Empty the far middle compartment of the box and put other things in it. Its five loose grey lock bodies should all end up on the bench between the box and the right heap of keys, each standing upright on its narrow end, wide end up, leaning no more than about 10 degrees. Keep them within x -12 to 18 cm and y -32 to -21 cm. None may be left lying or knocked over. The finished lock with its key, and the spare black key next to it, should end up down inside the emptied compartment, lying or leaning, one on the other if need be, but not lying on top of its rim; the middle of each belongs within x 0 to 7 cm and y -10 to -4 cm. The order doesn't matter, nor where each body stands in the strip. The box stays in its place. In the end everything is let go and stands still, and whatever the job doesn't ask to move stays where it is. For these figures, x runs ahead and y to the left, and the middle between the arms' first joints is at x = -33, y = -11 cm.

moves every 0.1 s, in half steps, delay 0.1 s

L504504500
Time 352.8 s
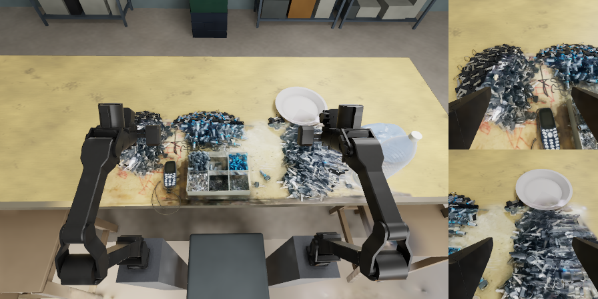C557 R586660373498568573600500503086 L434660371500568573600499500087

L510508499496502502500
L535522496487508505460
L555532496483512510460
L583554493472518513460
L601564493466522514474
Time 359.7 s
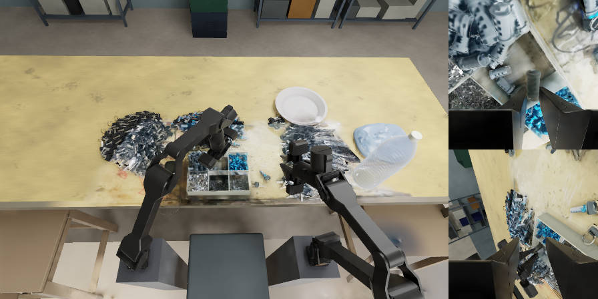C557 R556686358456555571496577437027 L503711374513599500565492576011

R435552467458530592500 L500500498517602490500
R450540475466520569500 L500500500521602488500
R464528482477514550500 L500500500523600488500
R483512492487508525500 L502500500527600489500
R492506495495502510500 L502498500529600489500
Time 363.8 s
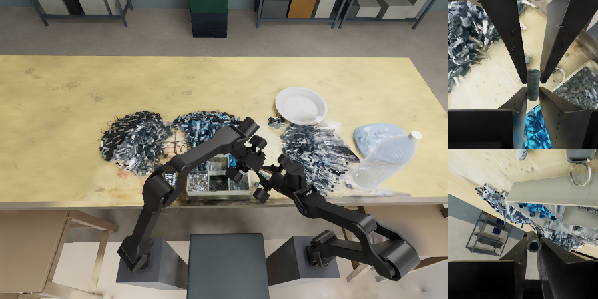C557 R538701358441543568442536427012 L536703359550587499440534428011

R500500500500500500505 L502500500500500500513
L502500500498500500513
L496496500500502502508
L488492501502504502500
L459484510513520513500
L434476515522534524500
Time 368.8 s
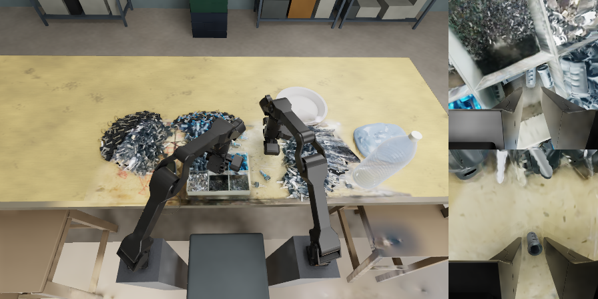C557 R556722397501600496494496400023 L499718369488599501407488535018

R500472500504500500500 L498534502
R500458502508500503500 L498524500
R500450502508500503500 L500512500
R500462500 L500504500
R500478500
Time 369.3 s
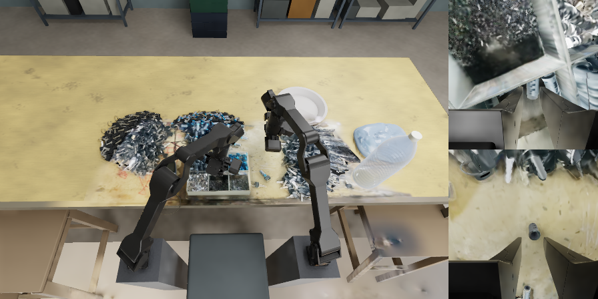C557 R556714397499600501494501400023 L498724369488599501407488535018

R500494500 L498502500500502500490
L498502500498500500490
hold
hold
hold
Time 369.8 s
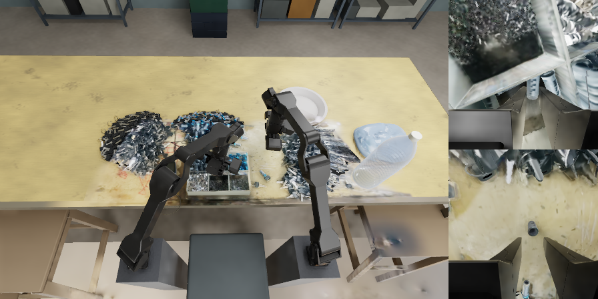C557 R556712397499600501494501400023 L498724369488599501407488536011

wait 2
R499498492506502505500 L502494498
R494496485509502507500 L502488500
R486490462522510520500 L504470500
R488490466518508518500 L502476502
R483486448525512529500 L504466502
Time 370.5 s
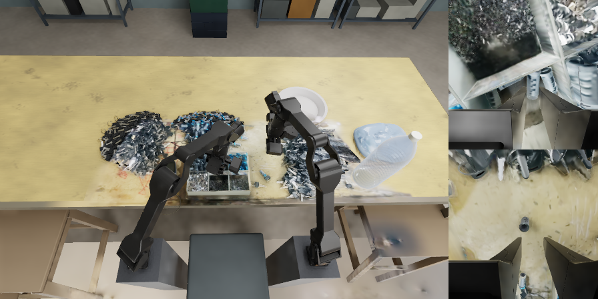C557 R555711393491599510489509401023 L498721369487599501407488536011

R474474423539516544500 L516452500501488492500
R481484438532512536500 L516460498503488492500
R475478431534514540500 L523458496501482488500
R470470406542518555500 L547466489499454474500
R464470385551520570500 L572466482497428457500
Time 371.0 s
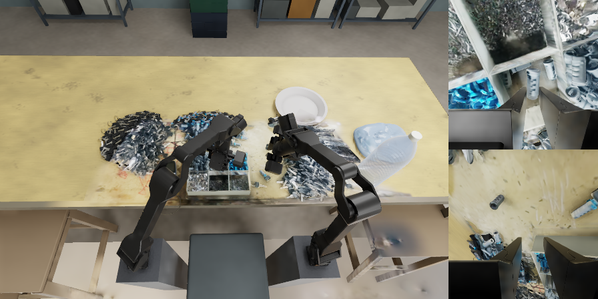C557 R550706376465585540471530409023 L503712369494600501403494524011

R465464394547516567500 L587478475487414448500
R470470402542512563500 L591478474480412446500
R481478436528506543500 L593478474471414449500
R490486463516504524500 L591480474467418450500
R497490488507502509500 L579480476472438463500
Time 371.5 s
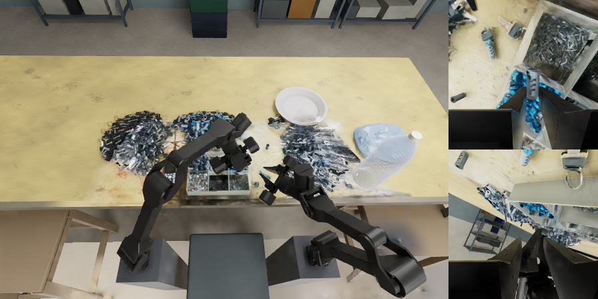C557 R542699354439542567444536426023 L524706363535594498418530450011

R498498496 L569484479477458473500
L544488487487482487500
L525494493495492493500
L508498499
hold
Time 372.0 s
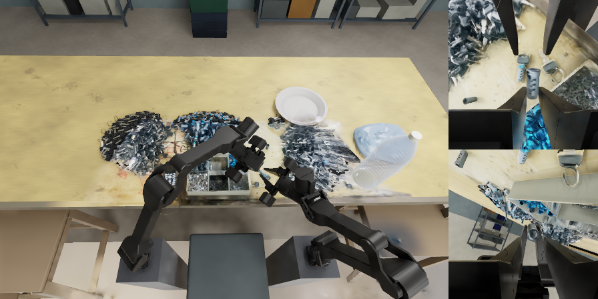C557 R542698353439540568442536427023 L536703359550587498440533427011

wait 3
R498502500
R500502500
R495508506
R489512511
R484512516
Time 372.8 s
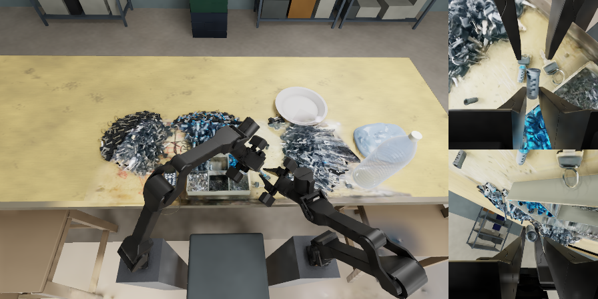C557 R541699354439540568442536427023 L537703359550587498440533427011

R484510520
R488506515
R493504507
R498502504500500500485
R498502502500500500485
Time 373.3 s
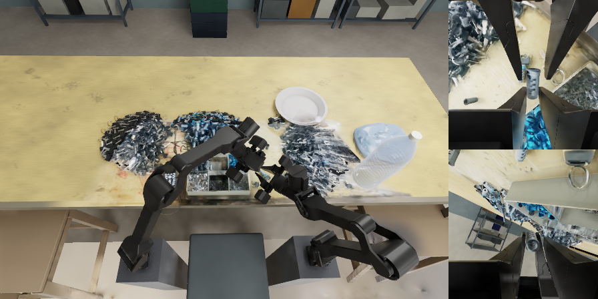C557 R539701357439540568443537427018 L537703359550587498440533427011

R498500500500500500495
hold
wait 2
R500498500500500502505
hold
hold
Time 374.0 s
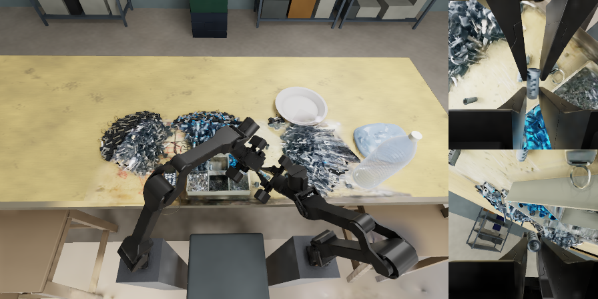C557 R539701357439540569442537427012 L536703359550587498440533427011

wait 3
L500500500500500500512
L500502500500500500512
L494496499500498502508
L484492500497496506500
L451486509494480521500
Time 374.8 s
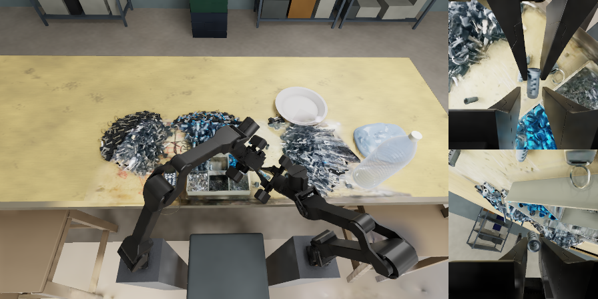C557 R539701357439540568442536427012 L536703359549587499440533427023

L422480516490466535500
R500500502498500496500 L403506524488448551483
R502502504497500494500 L400532528489436561483
R512508523486496478500 L394554529495428566495
R524512541478494463500 L390556530503428567506
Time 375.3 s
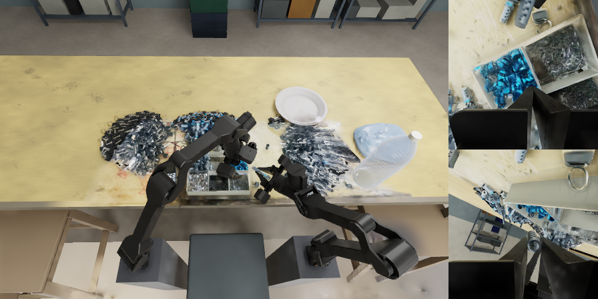C557 R539702358440544567443536426012 L516704364512599504466508406000

R534518556463488448500 L399558523506438559505
R539522567456484439500 L408560516506448555505
R542518573451482434500 L443540510504468535505
R543520571449480436500 L469522507502484516505
R545518571448478440500 L490506501502496504505
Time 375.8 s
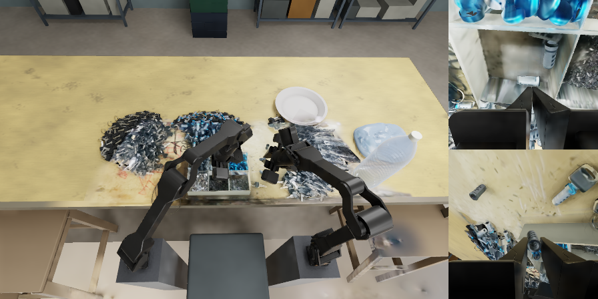C557 R547707373464586537471528408012 L495716369466594504506506400001

R545518567446476442500 L496504500500498502505
R534518554455480455500 L498500500500500502505
R526516539465486466500 L500500502500500500505
R516522522482492484500 L498502500500500500505
R507526509493496493500 L500500500500500500505
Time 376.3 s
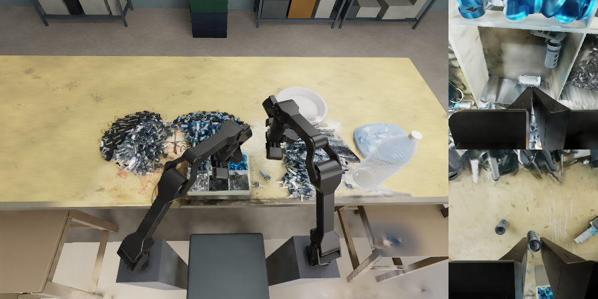C557 R556712386498600498492498400012 L495717369466594504506507400001

R504534504 L498500500500500500505
R502538500 L500498500500500500505
R500534498 L500502500500500500505
R500528498 L500500500500500500505
R500516500 L500500500500500500505
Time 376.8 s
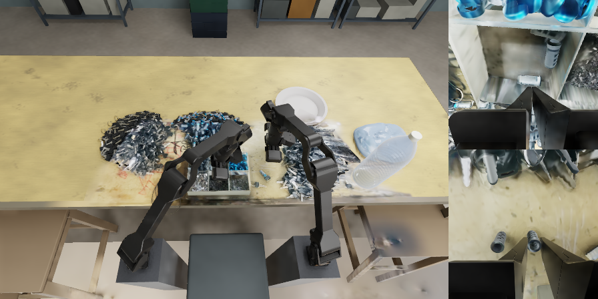C557 R556720387500600497494497400012 L495717369466594504506507400001

R502508500 L500500500500500500505
R500504498 L500500500500500500505
R500504498 L500500500500500500505
R500504498 L500500500500500500505
R502502498 L500500500500500500505
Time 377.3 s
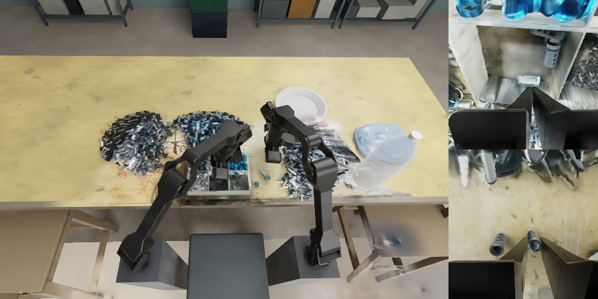C557 R556721387500600497494497400012 L495717369466594504506507400001

L500500500500500500505
R502504498 L500500500500500500505
R500504498 L500500500500500500505
L500500500500500500505
R502504498 L500500500500500500505
L500500500500500500505
L500500500500500500505
R500504498498500500514 L504504500498500502505
R500504498498500500512 L508510503498500504505
R500504498498500500507 L504520502498500504505
R500496500 L498528502500498504505
R500482500 L494524501500500502505
R500472500 L494516503500500500505
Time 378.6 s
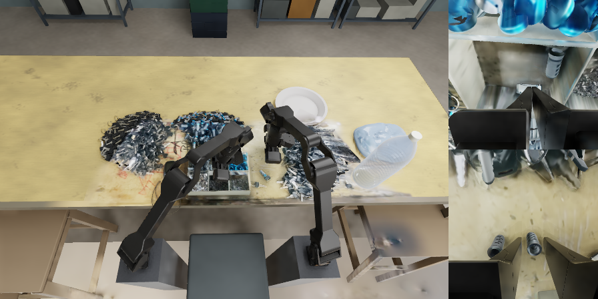C557 R556722387500600496494496400023 L495721369463593503507505400001

R500458502 L496508502500500500505
R500450498502500502500 L498504500500500500505
R492454481515506514500 L496504502500500502505
R486464466526510523500 L498502504500500500505
R472470439542520543500 L497504510498500500505
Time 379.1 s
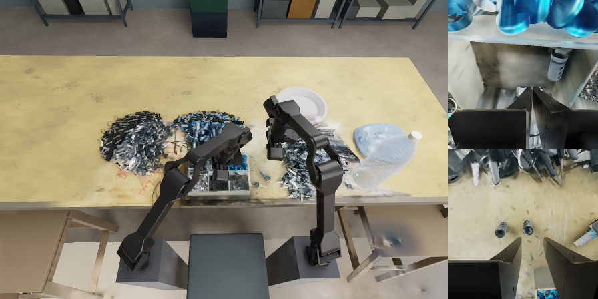C557 R556711385495600503491502400023 L495722369464593503506506400001

R464466420554524558500 L498502518
R458464407561526571500 L498502518
R456464403560524575500 L499504512
R462464407555520572500 L497504506
R465464414549518570500 L498504502
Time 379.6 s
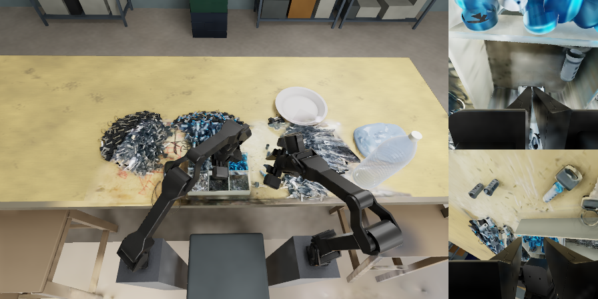C557 R546703364453572551460534415023 L494722372464593503506505400001

R476474439533510550500 L502492500
R484482462521506532500 L504482500500500498500
R494490485510502515500 L504480500495502489539
R497498494504500504500 L504482496490506485539
L502490498493504489524
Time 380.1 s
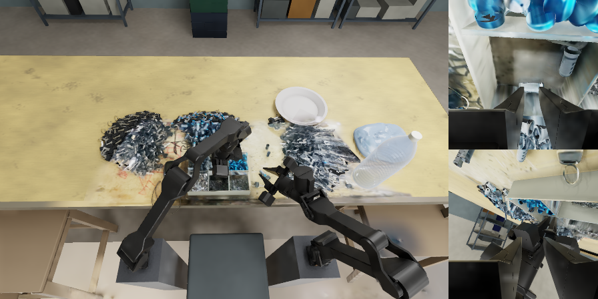C557 R542698354439541568442535427023 L495719373468595501506503400026

hold
hold
hold
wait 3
L500504502500502502500
L498504504
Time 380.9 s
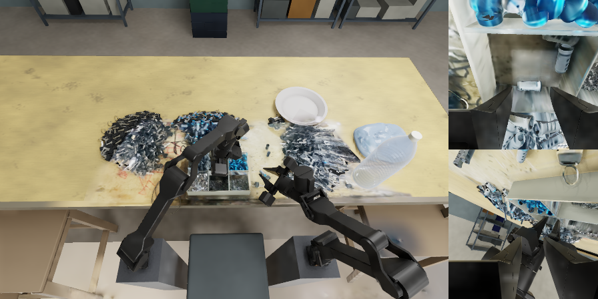C557 R542698353439541568442535426023 L495718372471596499504501400040

L496512504500504502500
L494518503
L492524501
L494524501
L496518500
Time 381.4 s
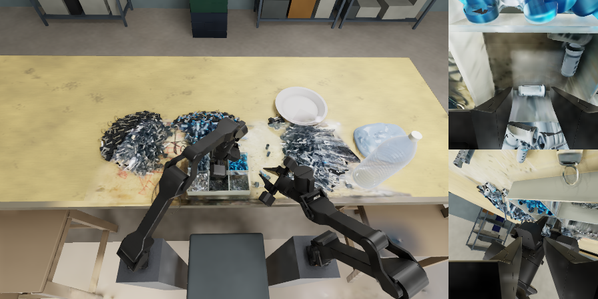C557 R542698353439541568442535426023 L494722373469595499503500400040

L498508500
L500504500500502500484
L500502500502500500484
L500502500500500500495
hold
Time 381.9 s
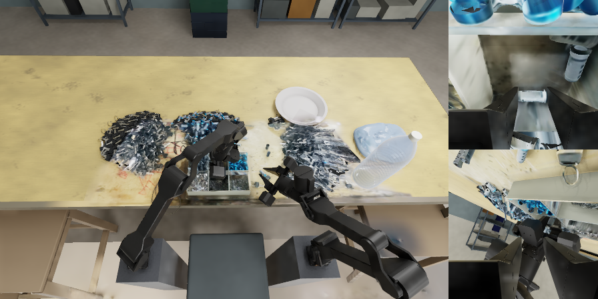C557 R542698353439541568442535426023 L494724373470595500502501400028

hold
L500500500500500502506
hold
hold
hold
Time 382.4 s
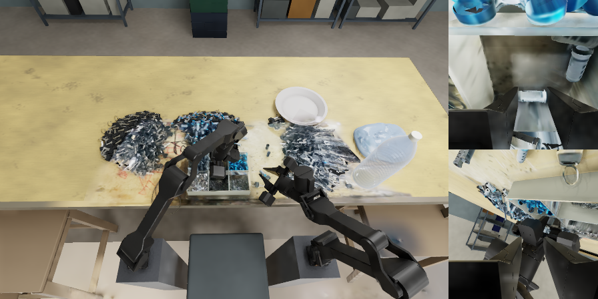C557 R542698353439541568442535426023 L494724373469595500502501400028

hold
L504496500500500496500
L506492501
L518494500501500486500
L528496501502498478500
L530502501502498478500
L528506501502498480500
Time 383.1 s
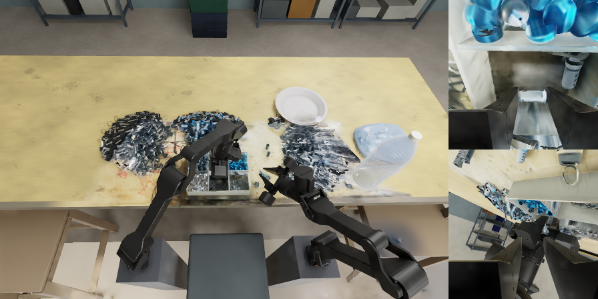C557 R542698353439541568442535426023 L498723373479598501503502400028

L516504500501500488500
L508502499
L502500500498500500514
L500500500500500500509
hold
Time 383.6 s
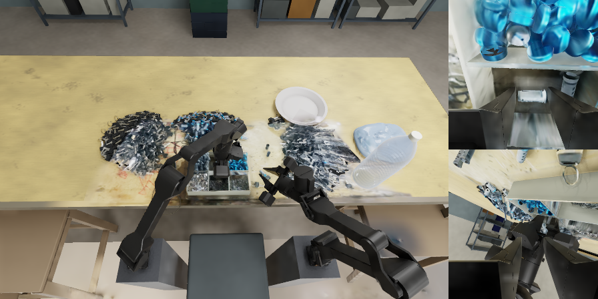C557 R542698353439541568442535426023 L500724373486599501504502400037

hold
L502490500
L502478500
L502476500498510500500
L502478500496522500500
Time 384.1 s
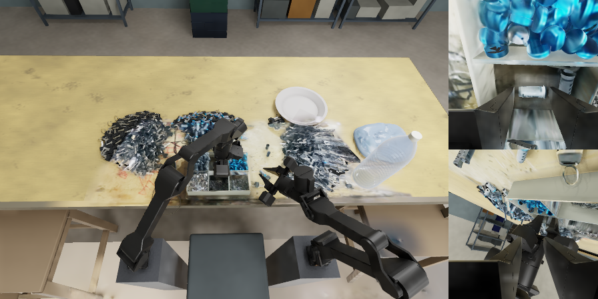C557 R542698353439541568442535426023 L500722373486599501503502400037

L500486502492554501500
L500498504490580501500
L500500504488596501500
L498502504486600502500
L498500504486602502485
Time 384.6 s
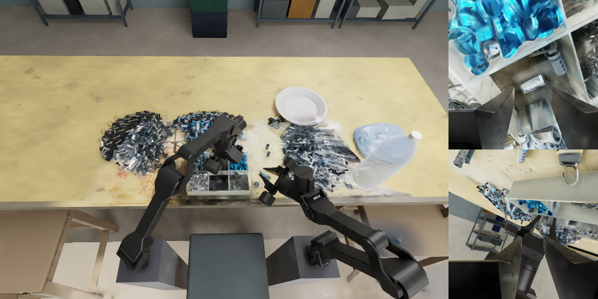C557 R542698353439541568442535426023 L500719374487599500448494415037

L498500504488604501485
L500500504488598499500
L500500504488594499500
L498500504492562499500
L498500502496536500500
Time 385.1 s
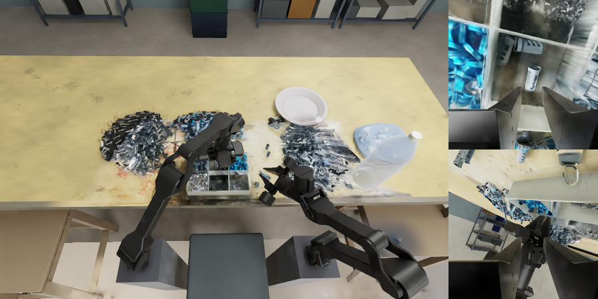C557 R542698353439541568442535426023 L500719375489599498402488482022

L500500500498512500500
hold
hold
hold
hold
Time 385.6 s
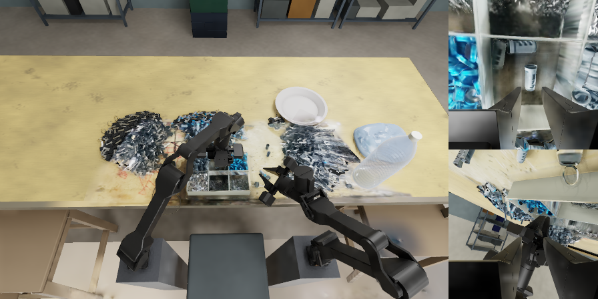C557 R542698353439541568442535426023 L500719375489599498401489493022

L498506500503500494500
L498510500503500488500
L500520500503500490500
L500526500503500494500
L502522500
L500514500
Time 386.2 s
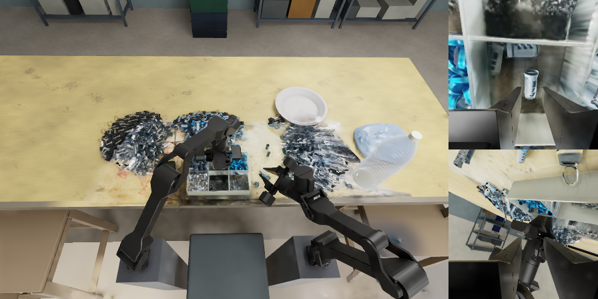C557 R542698353439541568442535426023 L500723375495600499400495492022

L500506502500500498486
L498504500500500500486
hold
hold
hold
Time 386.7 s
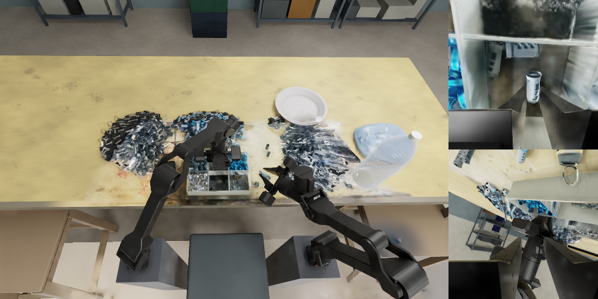C557 R542698353439541568442535426023 L499725375495600500400495492011

hold
L500494500500500500505
L500490500
L502472500
L502458498
L513442495501494494500
L521432492499488490500
L546442481499472476500
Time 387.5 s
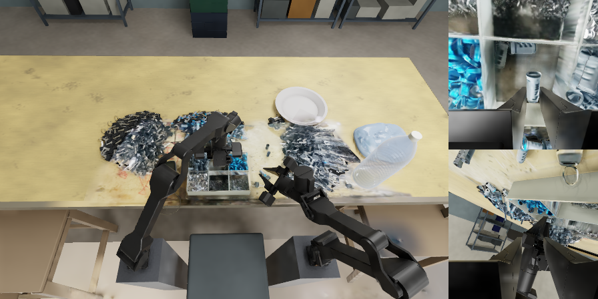C557 R542698353439541568442535426023 L501716375497600499401497490011

L567456471496458463500
L586472463491444455500
L595476460485440450500
L597478460479442449500
L597478460477448453500
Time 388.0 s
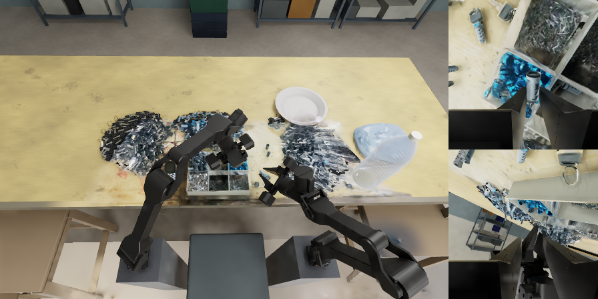C557 R542698353439541568442535426023 L519707367530595498418525449011

L584478465482462466500
L570480469486474476500
L542488482493488489500
L521494492496496496500
L508498499
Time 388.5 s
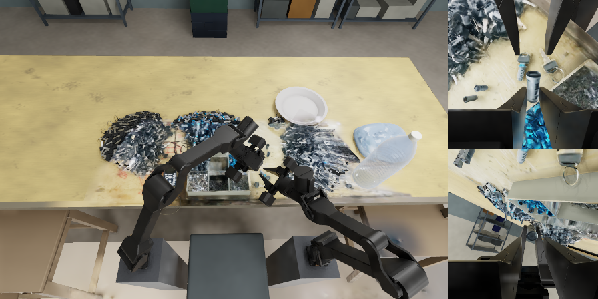C557 R542698353439541568442535426023 L536703359550586498441533427011

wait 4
R500500500
R500500502
R491502509
R486504517
R484508520
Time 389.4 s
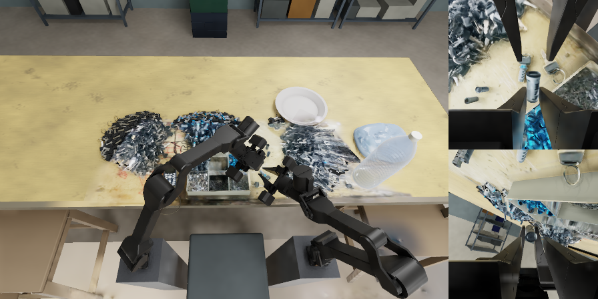C557 R541698354439542567443536426023 L537703360550586498440533427011

R482512520
R486508517
R493504509
R498504504500500500485
R500502502500500502485
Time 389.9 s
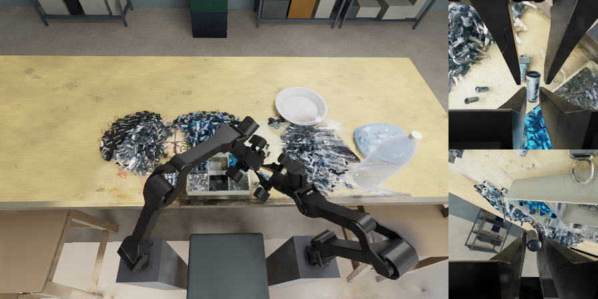C557 R538700358439542568443536426018 L537703360550586498441533427011

R500500502500500502495
hold
hold
hold
R498500500500500500505
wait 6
L498500500500500500514
L500498500502500500512
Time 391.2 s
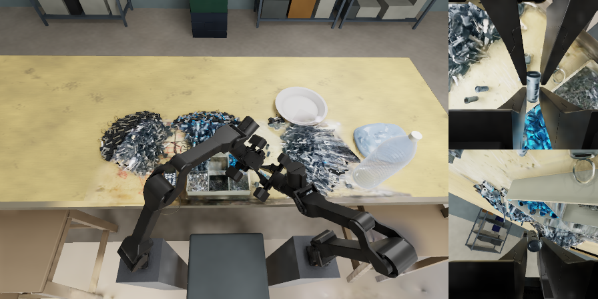C557 R538701358439541568442536426012 L536703360550586498440533427013

L494496501500498500507
L483492504498496502500
L448488513489484507500
L420486518481472512500
R502500502498500498500 L403514526472458517483
